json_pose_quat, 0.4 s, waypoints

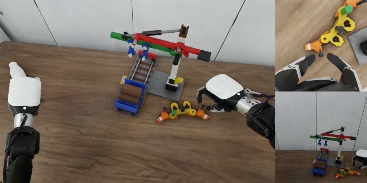R 511 -240 62, 2 9 -100, 66 75 8, 22, tips -8 134 177, -5 177 172, -12 129 110, -34 125 105, -51 127 109. L 472 357 95, 36 31 -88, 93 -14 33, 25, tips 52 133 169, 48 179 163, 41 132 105, 62 128 97, 78 128 96. Camera 170 -50 759, 46 6 -88, 12 -99 -1
{"right": {"position": [0.511, -0.240, 0.062], "rotation": [0.006, -0.350, -0.936, -0.044], "gripper": 0.022, "thumb": [-0.008, 0.134, 0.177], "index": [-0.005, 0.177, 0.172], "middle": [-0.012, 0.129, 0.110], "ring": [-0.034, 0.125, 0.105], "little": [-0.051, 0.127, 0.109]}, "left": {"position": [0.472, 0.357, 0.095], "rotation": [0.008, 0.715, 0.656, 0.242], "gripper": 0.025, "thumb": [0.052, 0.133, 0.169], "index": [0.048, 0.179, 0.163], "middle": [0.041, 0.132, 0.105], "ring": [0.062, 0.128, 0.097], "little": [0.078, 0.128, 0.096]}}

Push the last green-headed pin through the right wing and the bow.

{"right": {"position": [0.511, -0.241, 0.062], "gripper": 0.027, "index": [-0.005, 0.176, 0.172]}, "left": {"position": [0.479, 0.380, 0.042], "rotation": [-0.225, 0.656, 0.669, 0.268], "gripper": 0.031}}
